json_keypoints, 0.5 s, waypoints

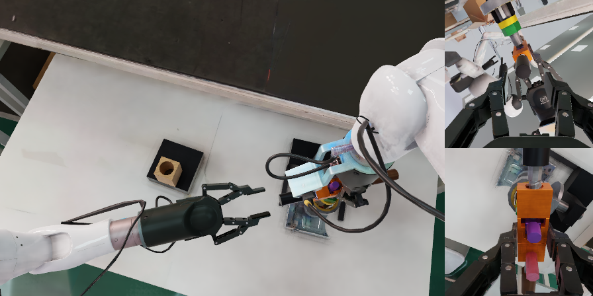R 451 -187 242, 5 -12 -99, 91 42 0, 32. L 390 -43 233, 41 -91 0, 83 37 42, 46. Camera 232 5 931, 34 7 -94, 20 -98 0
{"right": {"points": [444.4, -172.9, 360.8, 427.4, -198.3, 241.9, 474.5, -176.5, 241.9]}, "left": {"points": [341.2, 66.3, 233.7, 417.3, -31.1, 247.3, 363.0, -55.3, 219.6]}}

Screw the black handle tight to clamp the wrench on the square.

{"right": {"points": [444.9, -174.2, 355.8, 442.4, -191.7, 236.7, 460.5, -183.4, 236.8]}, "left": {"points": [341.3, 66.9, 233.3, 417.3, -30.6, 246.5, 363.7, -54.6, 219.1]}}
